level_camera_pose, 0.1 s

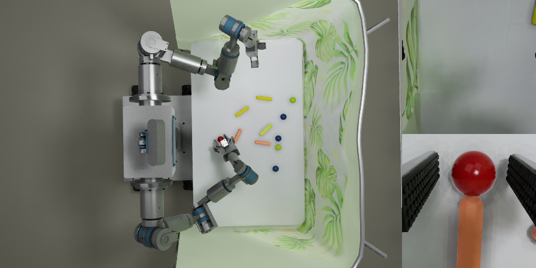R 151 1969 -26, -18 92 35, 89 -1 46, 52. L 289 1658 363, 28 96 2, 4 2 -100, 92. Camera 1991, 2 100 0, 100 -2 0
R538992243482592535589499546052 L572914341528596502504502400092

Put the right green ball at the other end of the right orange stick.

R538987243482592535589499546055 L572914341528596503503502400092
